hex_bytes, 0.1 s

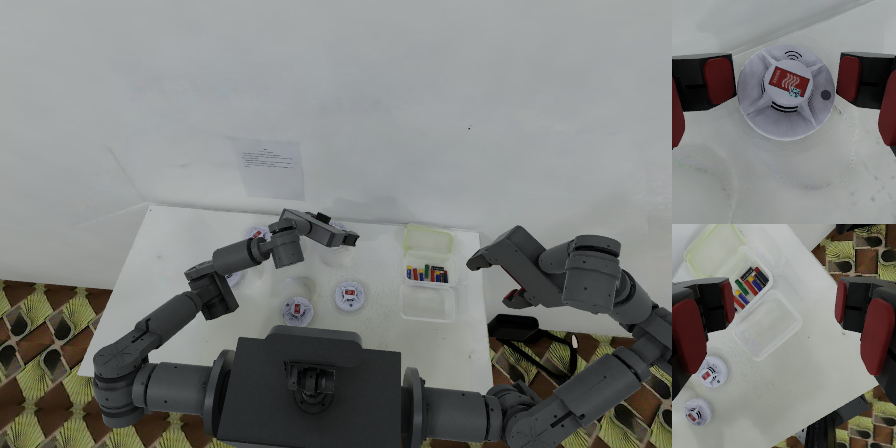R 424 985 445, 2 95 30, 67 21 -72, 106. L 14 1225 745, 31 82 48, 85 0 -53, 74. Camera 1271, 1 85 53, 100 -1 0

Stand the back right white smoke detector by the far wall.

8008008008008008000007FD7FE803800800800691
